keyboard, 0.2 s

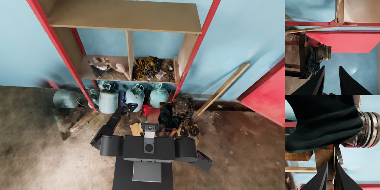R 412 1390 428, -1 1 100, 0 -100 1, 14. L -32 1245 587, 90 0 43, 0 -100 1, 24. Camera 1389, 2 87 49, 100 -2 0

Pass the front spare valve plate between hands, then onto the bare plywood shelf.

R> a1 s1
